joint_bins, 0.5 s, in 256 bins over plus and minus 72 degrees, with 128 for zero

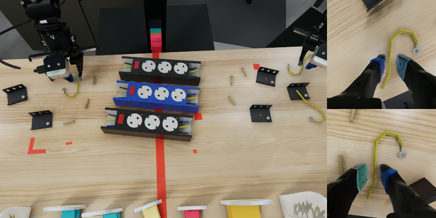R joints -24 31 -7 94 28 -1 -45, 181 -226 16, 33 5 -94, 13 -99 -1, 14. L joints -2 -60 32 49 -33 -42 19, 171 408 15, 14 -10 -99, -54 -84 0, 15. Camera 519 -4 543, -41 2 -91, 6 100 0

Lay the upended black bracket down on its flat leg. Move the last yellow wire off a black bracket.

128 128 127 128 128 127 128 41 128 127 130 128 127 129 128 40
